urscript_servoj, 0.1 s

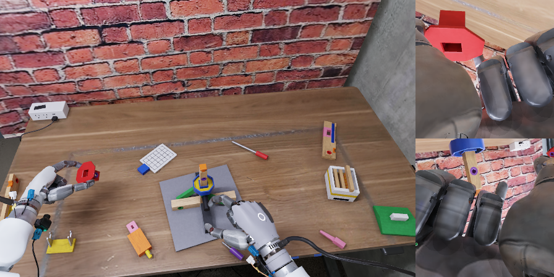R joints -73 -55 -50 -145 -35 -33 -34, 359 8 191, 45 65 -60, -89 31 -33, 41, tips -61 -140 232, -57 -189 232, -26 -147 133, -5 -150 127, 11 -158 120. L joints 78 47 -14 -108 -4 7 -9, 544 351 163, 30 -64 -70, 83 54 -14, 67, tips -82 130 218, -83 211 218, -34 149 119, -14 153 120, 4 157 115. Camera 41 66 873, 64 -10 -76, -15 -99 0
servoj([-1.2754, -0.9650, -0.8649, -2.5326, -0.6149, -0.5768, -0.5935]) # right
rq_move(145) # right
set_thumb([-0.061, -0.140, 0.232]) # right
set_index([-0.057, -0.189, 0.232]) # right
set_middle([-0.026, -0.147, 0.133]) # right
set_ring([-0.005, -0.150, 0.127]) # right
set_little([0.011, -0.158, 0.120]) # right
servoj([1.3637, 0.8234, -0.2426, -1.8779, -0.0693, 0.1187, -0.1581]) # left
rq_move(74) # left
set_thumb([-0.082, 0.130, 0.218]) # left
set_index([-0.083, 0.211, 0.218]) # left
set_middle([-0.034, 0.149, 0.119]) # left
set_ring([-0.014, 0.153, 0.120]) # left
set_little([0.004, 0.157, 0.115]) # left

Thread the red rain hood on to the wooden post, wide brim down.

servoj([-1.1802, -0.9611, -0.8571, -2.4870, -0.6057, -0.4699, -0.5544]) # right
rq_move(138) # right
set_thumb([-0.061, -0.141, 0.232]) # right
set_middle([-0.026, -0.147, 0.132]) # right
servoj([1.4163, 0.7674, -0.2654, -1.9250, -0.1074, 0.0495, -0.1481]) # left
rq_move(189) # left
set_index([-0.082, 0.211, 0.218]) # left
set_middle([-0.034, 0.149, 0.120]) # left
